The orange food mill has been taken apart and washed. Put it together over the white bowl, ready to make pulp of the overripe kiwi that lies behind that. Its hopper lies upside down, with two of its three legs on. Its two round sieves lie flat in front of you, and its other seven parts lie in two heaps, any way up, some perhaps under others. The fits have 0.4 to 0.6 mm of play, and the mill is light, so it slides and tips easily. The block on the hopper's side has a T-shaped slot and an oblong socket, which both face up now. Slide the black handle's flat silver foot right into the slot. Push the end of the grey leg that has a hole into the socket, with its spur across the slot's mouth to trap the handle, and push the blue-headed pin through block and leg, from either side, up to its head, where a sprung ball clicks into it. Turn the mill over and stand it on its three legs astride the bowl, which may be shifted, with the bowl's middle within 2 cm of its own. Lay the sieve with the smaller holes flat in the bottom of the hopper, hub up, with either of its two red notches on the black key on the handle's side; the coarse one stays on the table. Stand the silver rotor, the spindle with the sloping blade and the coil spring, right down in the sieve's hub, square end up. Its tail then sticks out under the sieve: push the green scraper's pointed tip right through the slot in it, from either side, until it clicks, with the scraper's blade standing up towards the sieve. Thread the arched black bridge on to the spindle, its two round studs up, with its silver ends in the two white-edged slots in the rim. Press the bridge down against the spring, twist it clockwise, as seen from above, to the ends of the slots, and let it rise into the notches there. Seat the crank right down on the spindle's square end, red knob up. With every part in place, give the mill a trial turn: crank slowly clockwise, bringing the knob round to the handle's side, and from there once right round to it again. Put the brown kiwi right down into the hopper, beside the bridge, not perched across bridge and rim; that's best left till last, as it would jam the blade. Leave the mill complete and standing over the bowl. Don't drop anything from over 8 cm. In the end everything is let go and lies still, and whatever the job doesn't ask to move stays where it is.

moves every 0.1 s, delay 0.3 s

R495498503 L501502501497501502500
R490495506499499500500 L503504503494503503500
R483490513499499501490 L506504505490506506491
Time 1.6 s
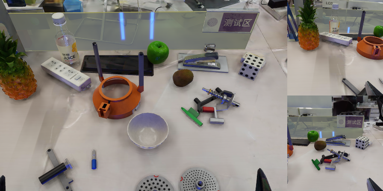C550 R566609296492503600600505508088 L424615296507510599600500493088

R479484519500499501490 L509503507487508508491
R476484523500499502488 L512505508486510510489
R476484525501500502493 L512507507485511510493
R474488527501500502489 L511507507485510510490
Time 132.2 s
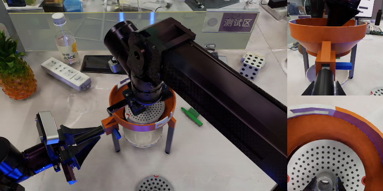C550 R503614338497593535587485547020 L477621324588497547547502412020

R499497500
hold
hold
hold
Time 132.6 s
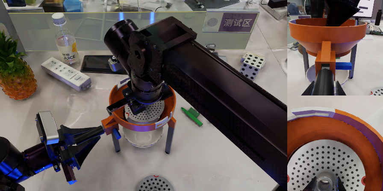C550 R503614338496593536587486547020 L477621324588497547547502412020

hold
R500504498
R501508497499501499490
R500511498
R501512500
R499508500
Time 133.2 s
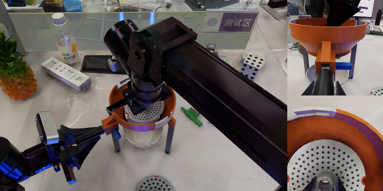C550 R503614338496593536587486547020 L477621324588497547547502412020

R497503499
R495501498
R494502497500501501490
R496504498497501505490
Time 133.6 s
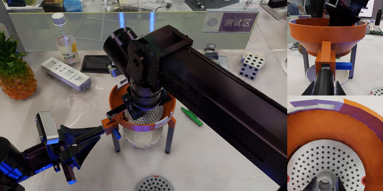C550 R503617337497594535587485547020 L477621324588497547547502412020

R498506499495501508490
R498507499494500511490
R498506499494500510490
R498504499496500507490
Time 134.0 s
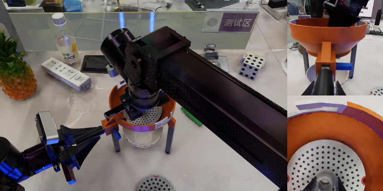C550 R502617337495594535588487546020 L477621324588497547547502412020

R498503499498500503490
R498502499
R498501499
R498501499
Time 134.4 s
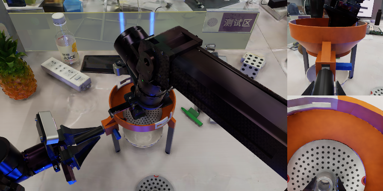C550 R502619337487594530589498546020 L477621324588497547547502412020

R498501499
R498501499499499501514
R498501499499500501510
R498501499499500501508
R501502500
R502502500
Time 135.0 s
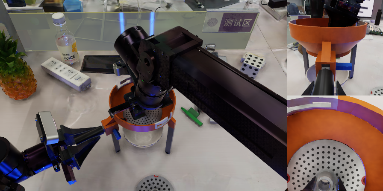C550 R502619337486594530589499546025 L477621324588497547547502412020

R502502500
R502502500
R501502500
R501502500
R501502500
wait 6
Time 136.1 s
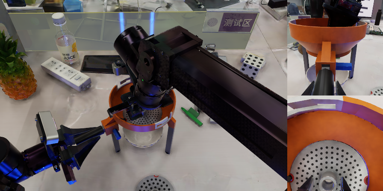C550 R501619337485594530589500546029 L477621324588497547547502412020

hold
R500493497
R500486495
R501474491
R503466489
R511463489501499500500
R517463491
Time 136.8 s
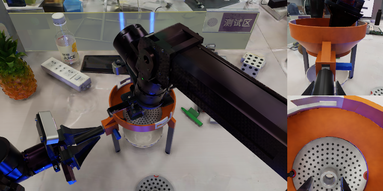C550 R501616335486595529589499546029 L477621324588497547547502412020

R528474499502498498500
R535485506503497497500
R535491509503496496500
R534492512504496496500
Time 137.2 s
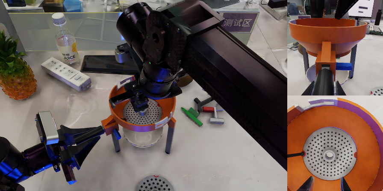C550 R505605332486594530589499546029 L477621324588497547547502412020

R534494513504495495500
R537495515504495495500
R525495511504496497500
R523496511504495496500
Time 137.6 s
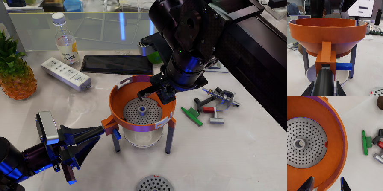C550 R519602336490595531587493548029 L477621324588497547547502412020

R527496514504494495500
R535498517504494494500
R525497512504496496500
R522499513504495495500
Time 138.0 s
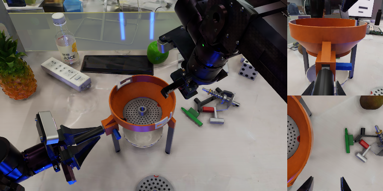C550 R530602340494594533584487552029 L477621324588497547547502412020

R525499516504494494500
R534502521504494492500
R524502515503495494500
R519506517502494493500
